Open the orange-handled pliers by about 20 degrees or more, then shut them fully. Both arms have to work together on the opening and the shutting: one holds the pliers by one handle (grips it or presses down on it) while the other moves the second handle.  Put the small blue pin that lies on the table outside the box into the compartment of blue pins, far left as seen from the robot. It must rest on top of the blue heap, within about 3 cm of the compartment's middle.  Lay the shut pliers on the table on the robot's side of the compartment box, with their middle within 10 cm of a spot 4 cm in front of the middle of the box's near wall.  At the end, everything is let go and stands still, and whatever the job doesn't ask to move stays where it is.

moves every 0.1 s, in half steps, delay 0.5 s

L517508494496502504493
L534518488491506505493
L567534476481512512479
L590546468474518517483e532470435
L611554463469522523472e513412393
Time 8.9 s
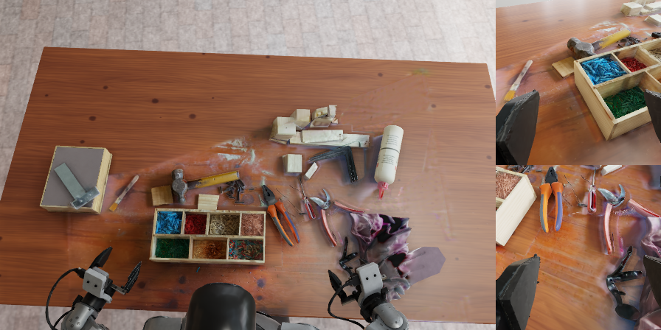C569 R562736274469560574594507534080e561730208 L427738281540526588591498459080e438745214

L623554464471526523481
L632548469476530515473
L639540478482524502482
L606532506497504494485e366378702
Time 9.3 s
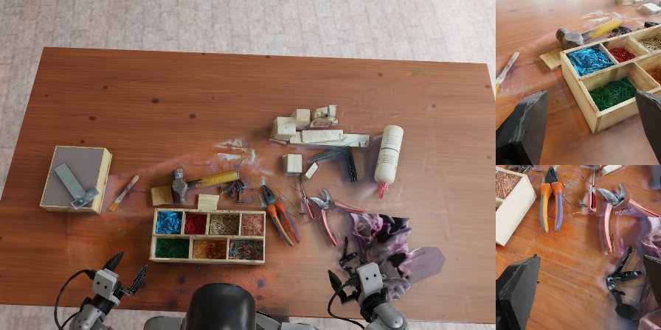C569 R562736274469560574594507534080e561730208 L433743278541534584590497457062e440741209

L576532523501494492494
L524526537506484501500
L513536510494492501500
L498526500494490501500
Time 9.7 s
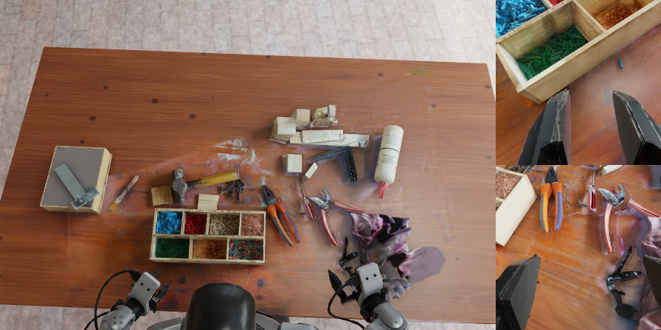C569 R562736274469560574594507534080e561730208 L452756268545564563580502440028e428709198

L498514496496494500500e499502528
L497506494496494500500
hold
hold
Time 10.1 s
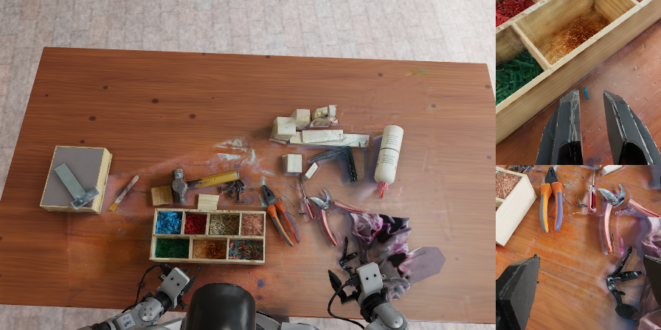C569 R562736274469560574594507534080e561730208 L465761271549562561578501437018e412698227

hold
hold
L505512505
L509524511
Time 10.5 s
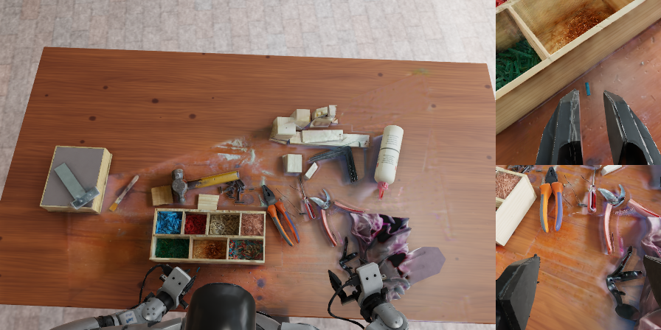C569 R562736274469560574594507534080e561730208 L465764271546564562580500440018e411699233

L505542505
L502560486484498502500
L503552488488504503500
L501542492494504503500
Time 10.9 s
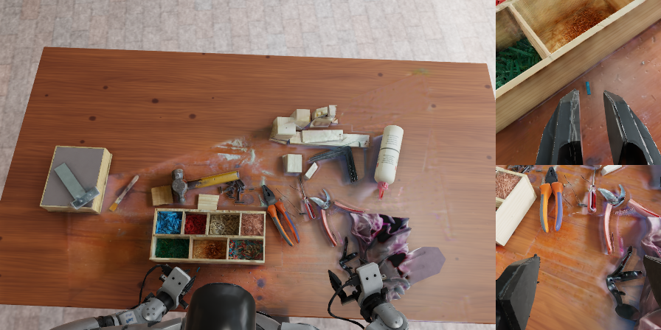C569 R562736274469560574594507534080e561730208 L465763271546563562580500440018e411700233

L499532494498504504500
L500526498
L500516500500502504483
L500508500500502504483
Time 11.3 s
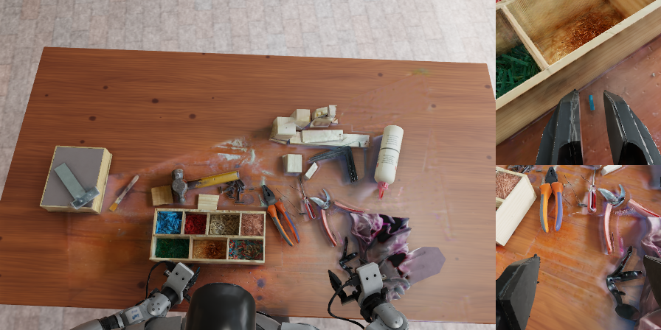C569 R562736274469560574594507534080e561730208 L467768275547562564581499442018e411710229

L498502500500502504494
hold
hold
hold
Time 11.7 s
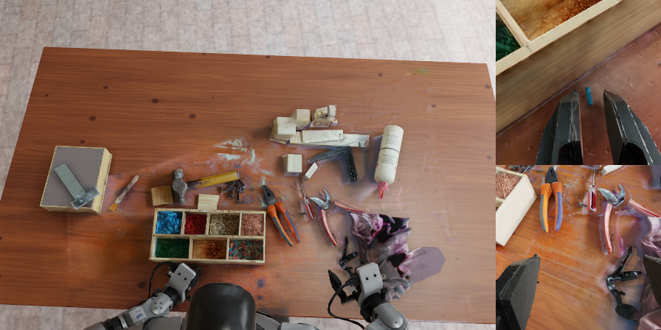C569 R562736274469560574594507534080e561730208 L468773274547563562581498441012e412715227

hold
hold
hold
hold
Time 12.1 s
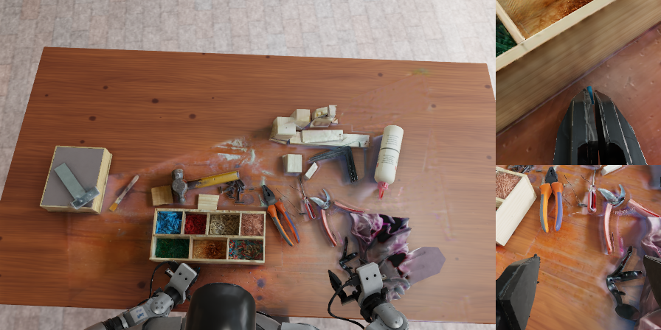C569 R562736274469560574594507534080e561730208 L468774274547563562580498441003e412716227

L500480500502504500498
L500458498502508498498
L506408503505514493498
L510368515512516487498
L506354573518516484498
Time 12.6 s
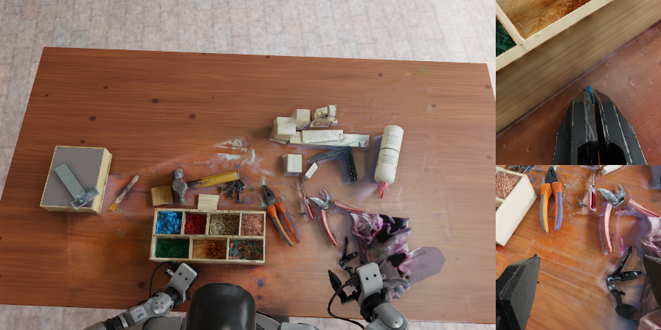C569 R562736274469560574594507534080e561730208 L468774274547564561580499440003e412714228

L476346638529512491498
L444402636513510508498e504478498
L436456621495504509498e499488560
L432488615497494508498
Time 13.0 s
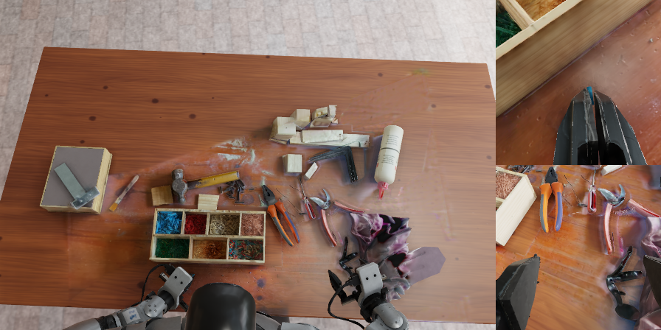C569 R562736274469560574594507534080e561730208 L465769267548571552577496436003e411704230

L433494607501490506498
L446508584504490502498
L451516575506492501498
L461516558508492499498
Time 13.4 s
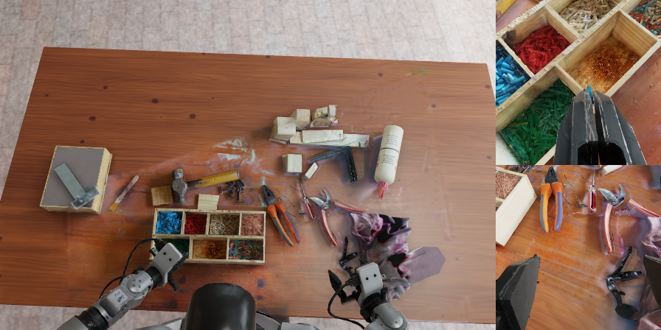C569 R562736274469560574594507534080e561730208 L462752282554565553571498430003e412695227

L464516548510494501498
L474500533510494501498
L483490526510496501498
L486486518508496501498
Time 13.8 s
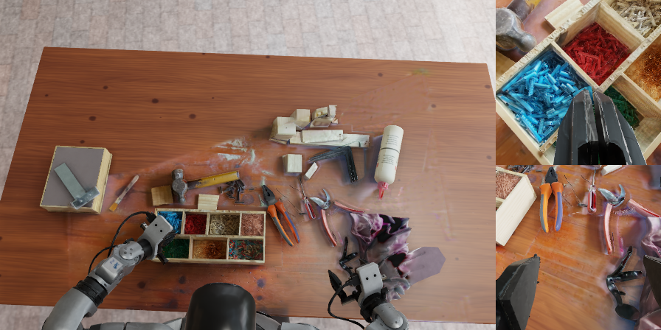C569 R562736274469560574594507534080e561730208 L453755298551571548571496430003e413695240

L486486516508496501498
L488486517508496501498
L488486517508496501498
L490486515508498501498
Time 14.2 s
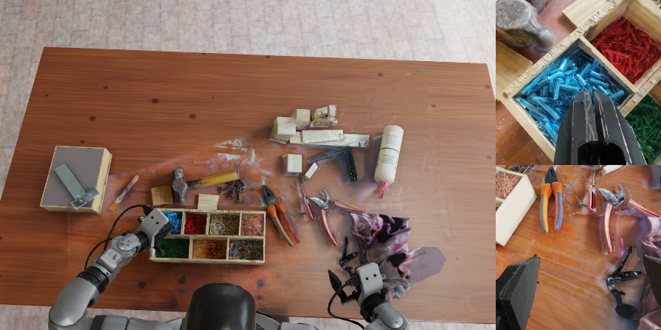C569 R562736274469560574594507534080e561730208 L450759302550571549572496431003e414696245

L495488511506498499498
L499492508
L500494504
L500496502
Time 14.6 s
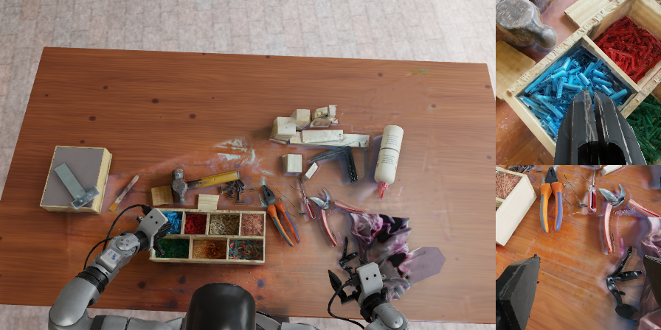C569 R562736274469560574594507534080e561730208 L449759303550571550573497431003e414696245

hold
hold
hold
hold
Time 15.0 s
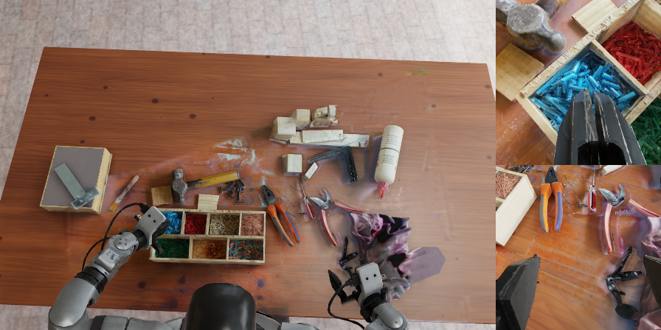C569 R562736274469560574594507534080e561730208 L448758304549570552573499432003e414696245

L500500500500500500514
L500500500500500500514
L500500500500500500511
hold
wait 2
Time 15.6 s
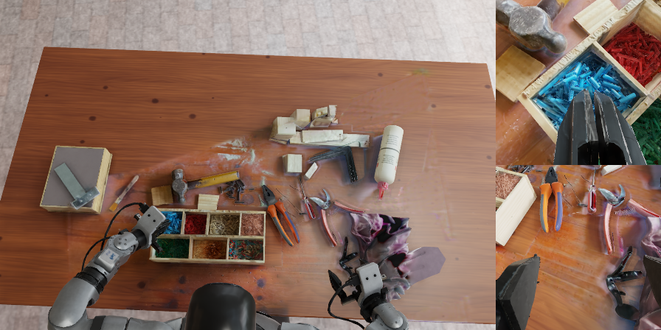C569 R562736274469560574594507534080e561730208 L448758305549569552573499432003e413696245

hold
R491508511498500498495 L496484496
R481514522496498498495 L493466491
R463528544493496495487 L491450477510504499500
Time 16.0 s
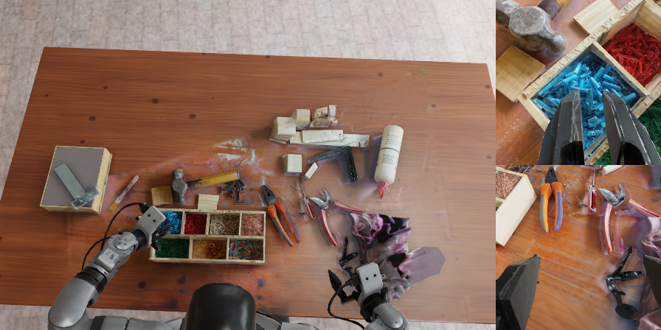C569 R562736274469560574594507534080e561730209 L448758305549569552573499432016e413696244

R449540556489494493489 L494444463521506496500
R436554569487494490482 L497452457539512494505
R431562573483494490487 L509460457553518492505
R429566574481494488481e514502588 L514472451559520491506
R423568572479492491487 L512474445560518489500
R420564563478490495482 L513476441558518487506
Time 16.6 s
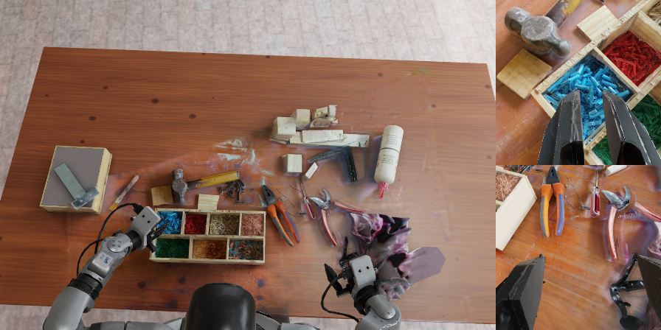C569 R558739280468561572593506536069e562731214 L445751303549567556574501433016e413695238

R426560562482492496488 L509478441558518487500
R440554551485492494487 L509484443550516490505
R451544545489494493493 L507492442539514490500e501548472
R470530533493496493494 L506502452523510493500e503542470
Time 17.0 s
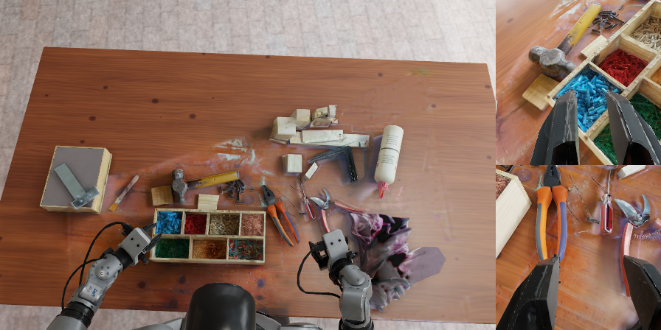C569 R547747294472568568593500538046e564735230 L445742297556544570570520431023e412695227

R479516528497498494500e499488528 L506508462513508493500
R490504519e506486515 L509516473500506496500
R485496510 L506512485
R487492509 L507512491494502499500
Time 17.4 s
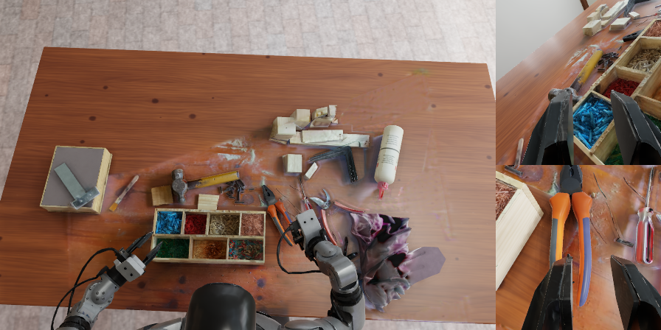C569 R535757304470575559590503543027e562735243 L446735291565512575566542437029e412700223

R489488509506498503500 L505510493494502499500
R491488509506498503500 L507508493
R493486507506498501500 L507508495
R493488507 L505506495
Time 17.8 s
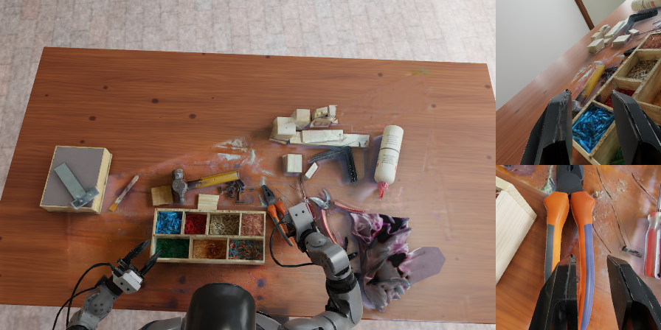C569 R533762307474579555590500543023e561734248 L446734286567501575566547441030e413706219

R496492504 L502506496
R498496502 L502504498
hold
hold
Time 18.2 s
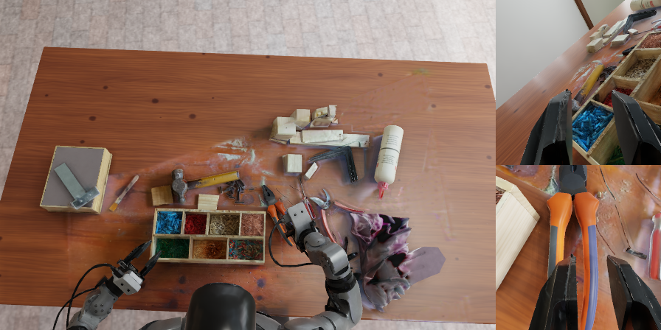C569 R532762308473579556590500543023e561735248 L446735286567501574565547440030e413706219

hold
hold
R497508510
R494518519
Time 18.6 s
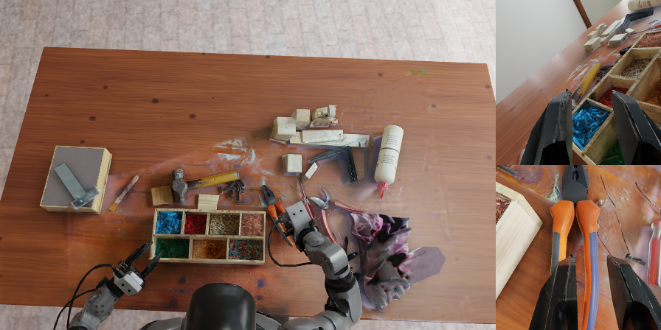C569 R531760308473578557590500544023e561734249 L446735285567502574565545439030e413706219

R495528526
R499534526498504498500
R500534520
R500534516e506494499
R501532510e508492497
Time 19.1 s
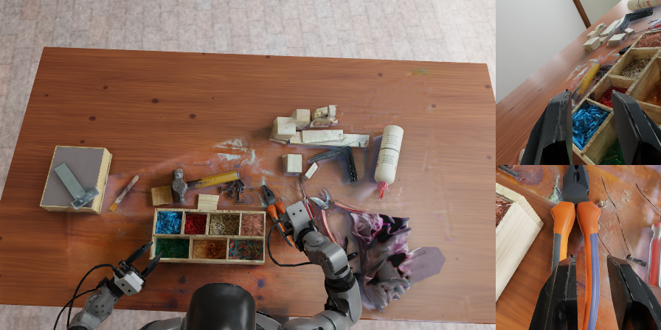C569 R531761309472577557590500544023e561735249 L446736285567502574565545439030e413706219

R499528508
R494518503502500502477
R502510502500500500477
R502504500500500500484
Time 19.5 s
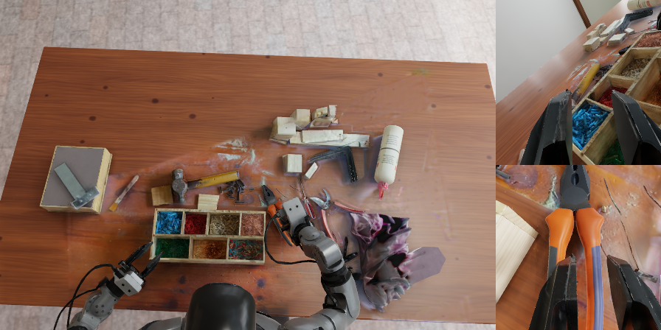C569 R529766313472578556590501543023e560734250 L446736285567502574565545439030e413706219

R504504498498500500484
R504504498500500498484
R502504498
R504504500
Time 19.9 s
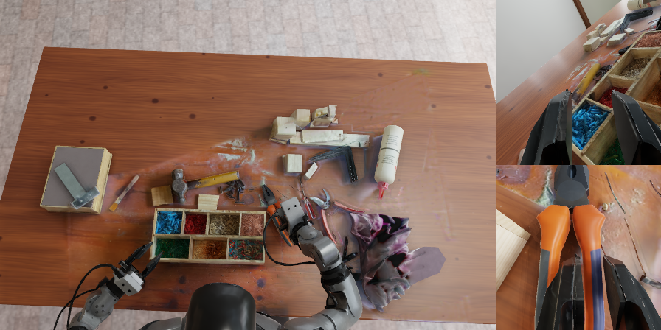C569 R529769314473577557590500543017e561734250 L446736285567502574565545439030e413706219

R502504498
R502504498
R502504498
R502504498
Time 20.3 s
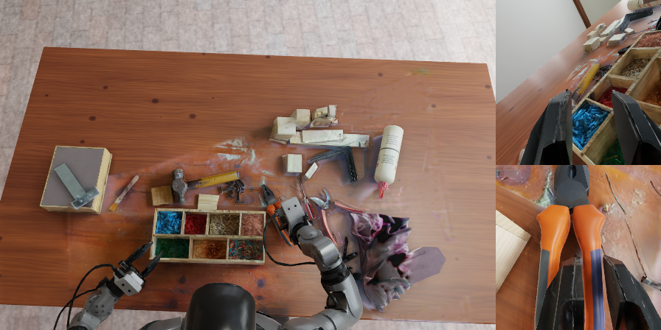C569 R529769314472577557590501543017e561734250 L446736285567502574565545439030e413706219

R502504498
R502504498
R502502498
hold
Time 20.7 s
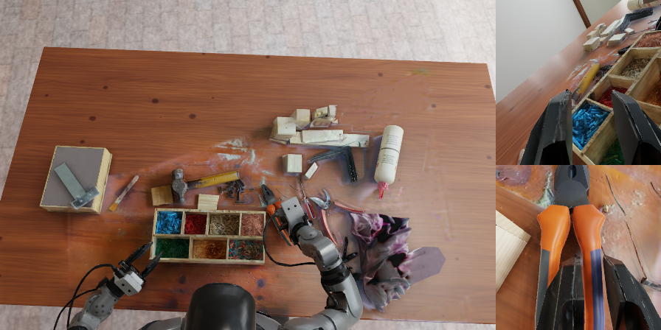C569 R529769314472577558590500543017e561734250 L446736285567502574565545439030e413706219

R502502498
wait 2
R502480498 L510500499507502507500
R502458498 L520500498515504514500
R498412500 L540504499529506528500
R485368506503498506490 L554504500540506537500
R456352511509488511490 L568508502549508546500
R434370500507478513490 L572510504551510548500
R405414489505458513490 L575510509553510550500
R381442484502442514490e487454545 L579514509551510550500
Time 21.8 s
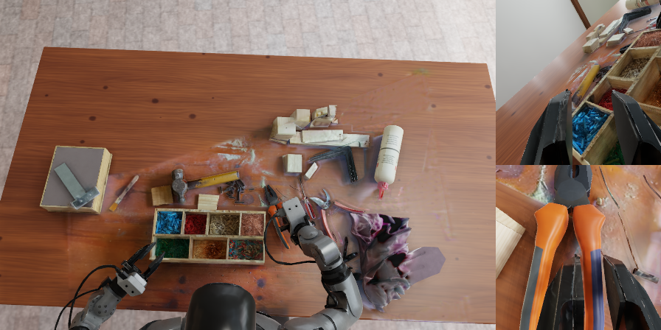C569 R531769313476579556591498542017e561733251 L448736285568502573563549440030e413707218

R365466482503434512490 L583514514549508548500e521570512
R364474488507434507490 L584514518547508546500e524572523
R358476490507434509490 L574514519540508541500
R364478490509436507490 L563514515532508536500
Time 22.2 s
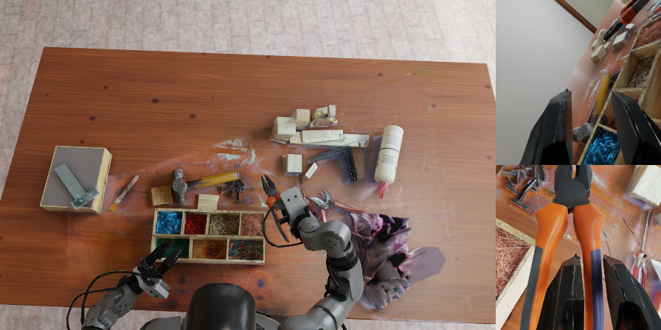C569 R526747314473578556588496548017e560725261 L460736287572497570543580458030e416717215

R371474497511442511490 L545512509521504525500
R380474496509448511490e458454535 L534508506514504516500
R411476500509462509490 L520504500507502509500
R432478500507472511490 L512500497
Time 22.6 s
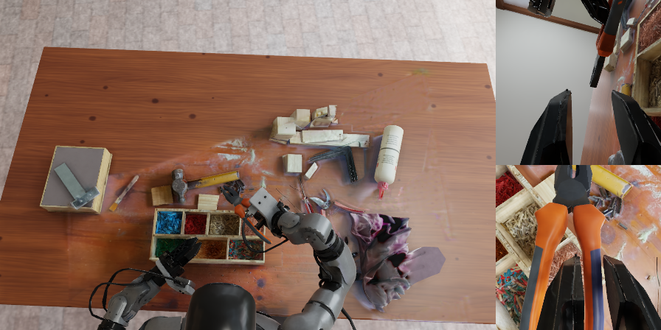C569 R504742310450577539563501578017e554720270 L473736291576497565517597485030e419729218

R457478503505484511490 L506498497
R471472505507490511490 L506496497
R479470506507494511490 L504496496
R479468506507494511490 L504496496
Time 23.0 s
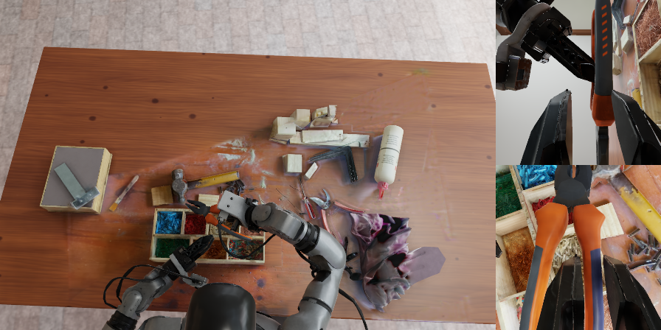C569 R487742308440576524538501593017e548714276 L480738293578499563503600497030e421734222

R481468506507496511490 L504496496
R481468506509496511490 L504498498
R483474504507496509490
R488480503505496507490
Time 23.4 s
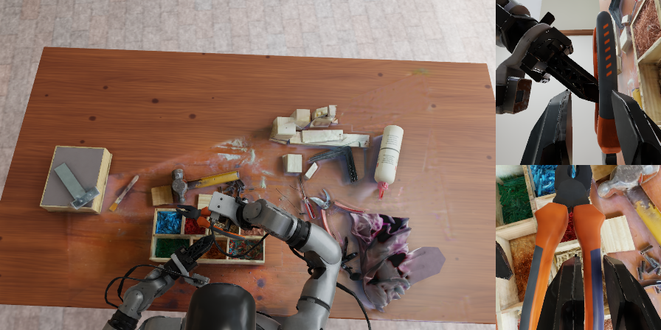C569 R481743307438576517528502596017e545712278 L481738293578500563501600499030e421735222

R494488501
R498496500
hold
hold
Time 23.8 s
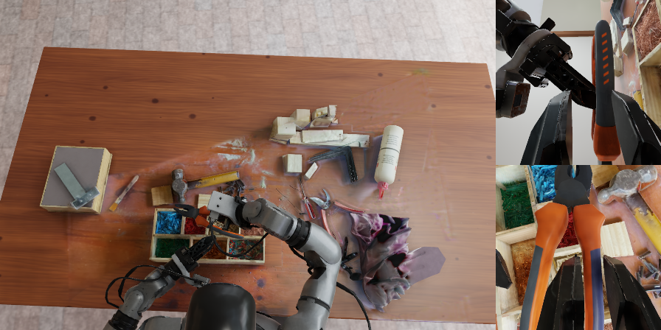C569 R479741308435574518527501596017e545712278 L482738293578500562501600499030e421735222

hold
hold
L507504505500510500500
L517508512498518500500
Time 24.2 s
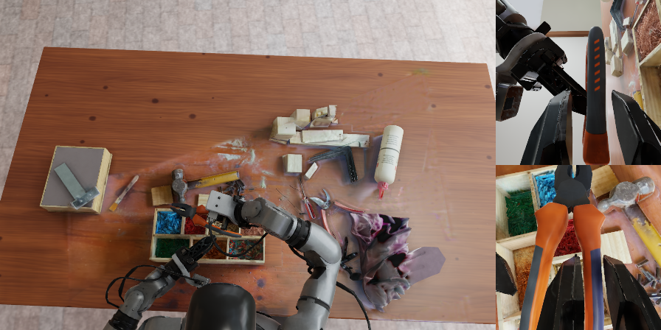C569 R478739308433572518526500597017e545711278 L482738293578500562501600499030e421735223

L528512519496518500500
L536512522494512497500
L532510520494504499500
L526508515
L513508510496500502470
L505504505500500500470
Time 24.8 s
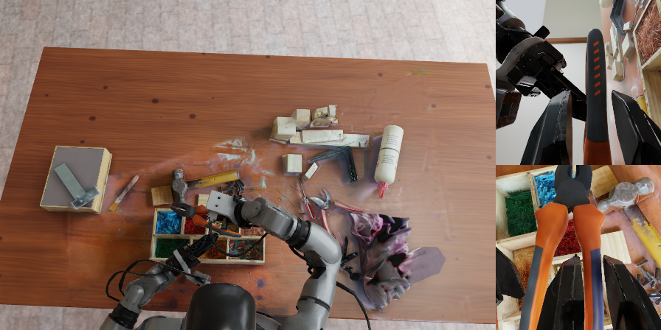C569 R478739308433572518526500597017e545711278 L484738294582499558500600500030e421736227

L500500502500500500483
L500500502500500500484
L500500502500500500484
hold
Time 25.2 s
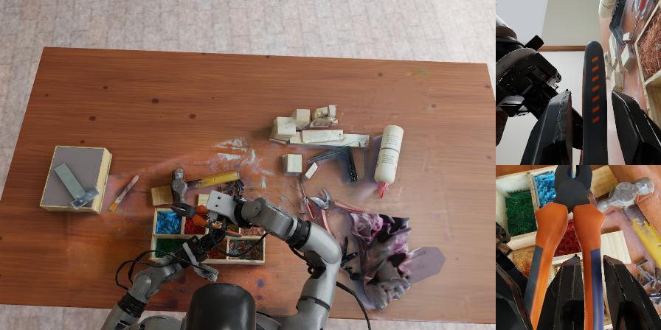C569 R478739308433572518526499597017e545711278 L489739297584500554501600498023e423739233

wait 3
L496500496500506500490
L495500491500510500490
L488498482500522500490
L483498476500530500490
L475498471500540498490
L471496468500544498490
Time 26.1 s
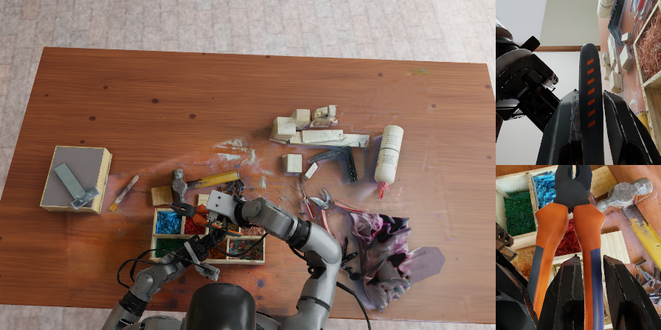C569 R478739308433572519526499597017e545711278 L490739298584500554501600498017e423739234

L469496470498544498490
L471496472496542496490
L476498481496532496490
L482498486498522498490
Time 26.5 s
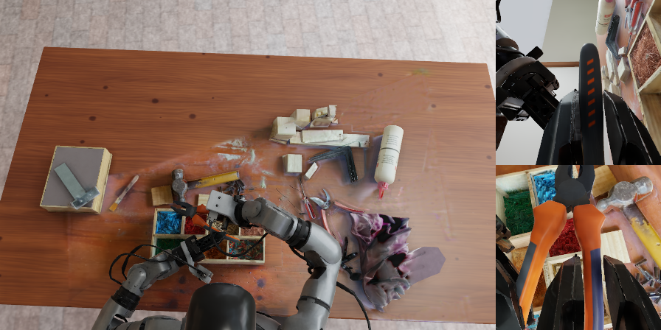C569 R478739308434572519526499597017e545711278 L489740295590501544500600498017e420736236

L487498492498510498490
L492498499
L496498504
L498498504
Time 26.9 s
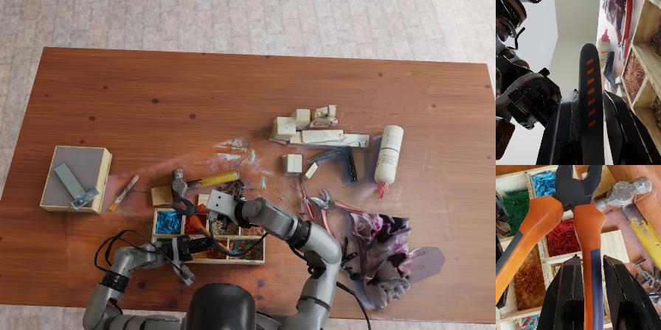C569 R479739308434572519527499596017e545711278 L484740289599501517500600498017e417730244

L498500504
L498498504
L498498504
L498498504
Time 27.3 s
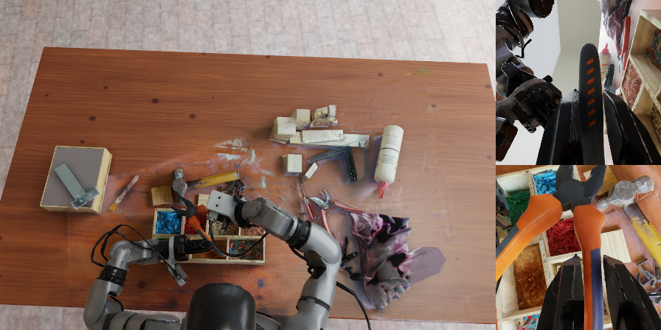C569 R478739308434573518526500597017e545711278 L483740288600499509501600497017e418730247

L498500504
hold
L503500506502492502490
L509500509502486502490
L520500520500470502490
L527500529500458502490
L534498540502444500490
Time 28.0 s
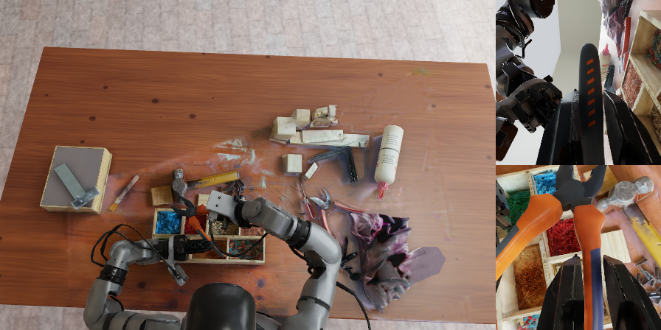C569 R478739308434572518526499597017e545711278 L482739288600499509501600496017e418730246

L535498546502438502490
L528498550502438504490
L523498547502444504490
L516500534502458504490
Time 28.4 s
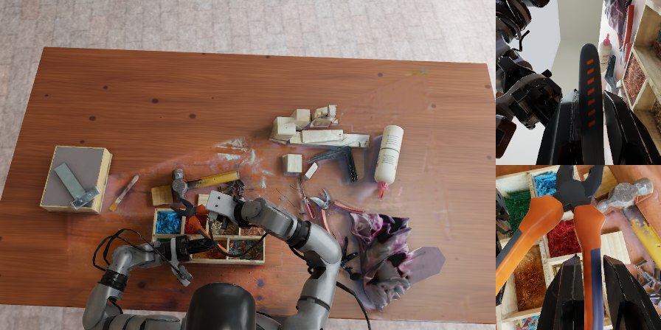C569 R478739308433572518526499597017e545711278 L484739290598499520501600497017e418731243

L512502521502470504490
L505502509502484504490
R498502496 L504500502502492502490
R496500496 L500500498500500500490
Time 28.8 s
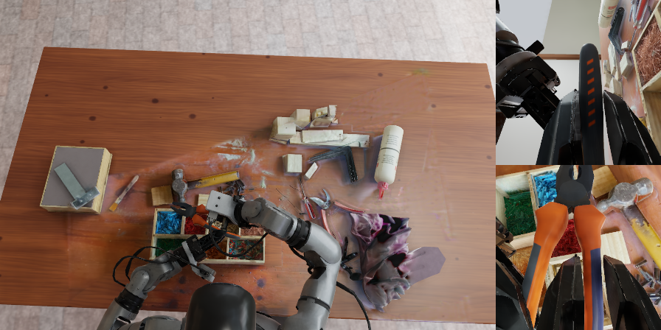C569 R478739308433572519526499597017e545711278 L489739298585499552503600497017e423739234

R496500496 L501500494500506500490
R496500496 L501500494500506500515
R498500496 L500498496500504500515
L502498496500500498512
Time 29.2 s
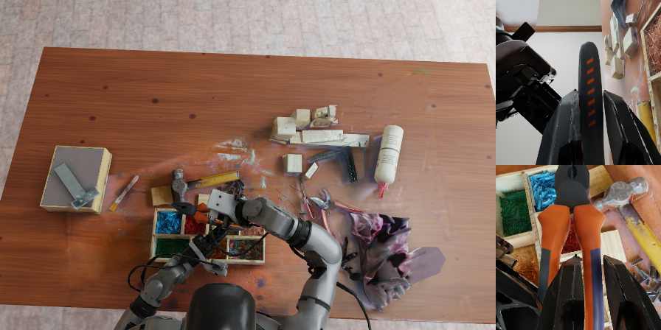C569 R479739309434572520527498596017e545711278 L491739301576501565501600498017e428744232

R503500506 L505492495
R504500504 L507492495
R502500504 L507492495
L507494495
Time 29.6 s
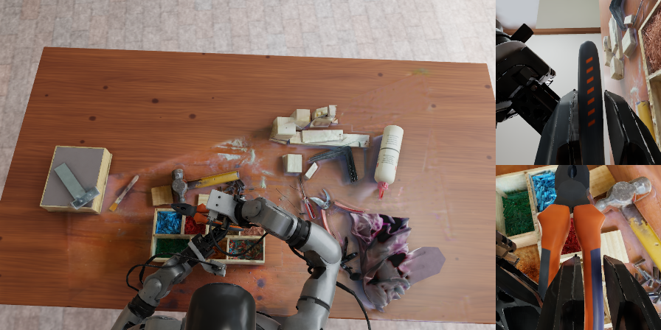C569 R478739308434572519526499596017e545711278 L491740301577501564500600498019e427743232

L494496485
L483500476
L466498466
L460492463
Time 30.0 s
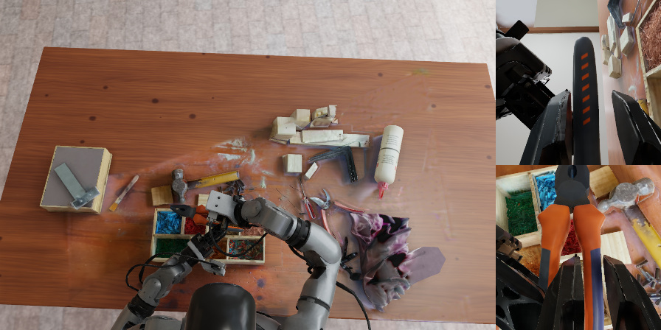C569 R478739308433572518525499597017e544711278 L490740301576502565500600497030e427743232

L464490468
L471490476
L483492488
L493496495
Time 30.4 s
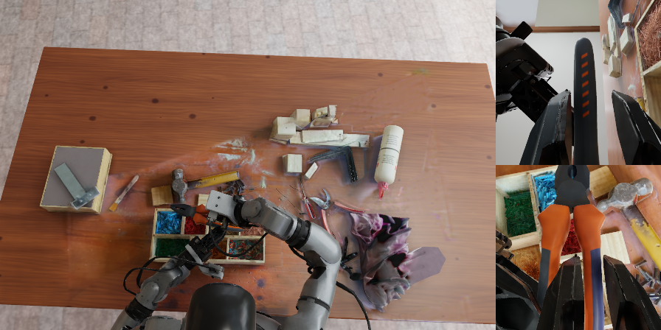C569 R478739308434572519526499597017e544711278 L488740299576501565501600497030e426741229

hold
hold
hold
hold
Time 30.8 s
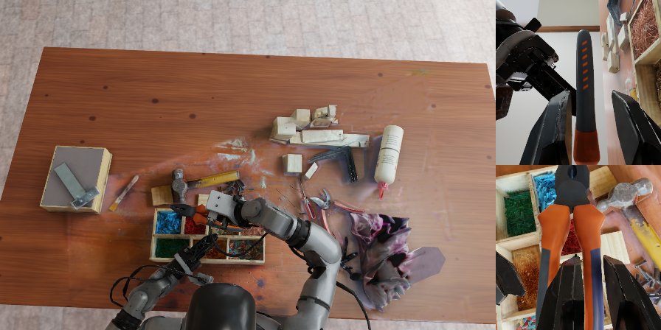C569 R478739308434572519526499597017e544711278 L482740294576501565501600498030e422736223

hold
L482498498500502500500
L462496496500504500500
L424492493500510500500
